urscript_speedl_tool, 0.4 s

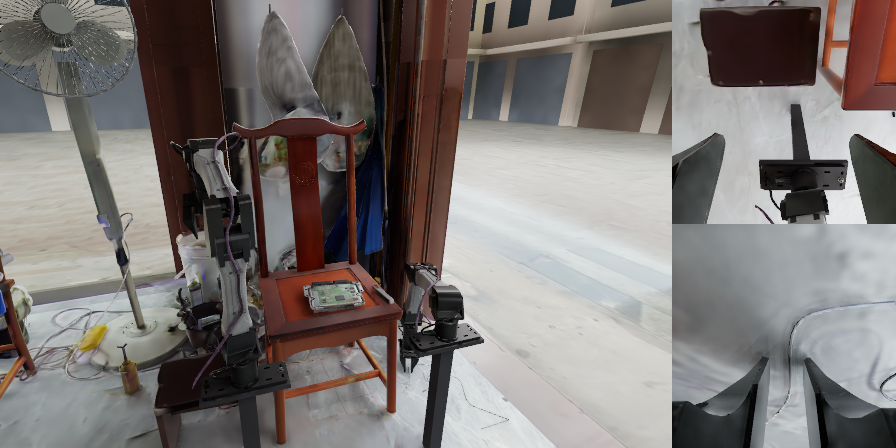R 302 1082 1224, 2 100 7, 99 -1 -14, 23. L -343 361 949, -13 89 44, 95 -1 30, 87. Camera 1094, 0 34 94, 100 0 0

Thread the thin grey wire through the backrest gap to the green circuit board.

speedl(in_tool([0.001, 0.000, 0.000, 0.01, 0.00, 0.00]), a=5) # right
rq_move(215) # right
speedl(in_tool([0.000, 0.000, 0.000, 0.00, 0.00, 0.00]), a=5) # left
rq_move(0) # left
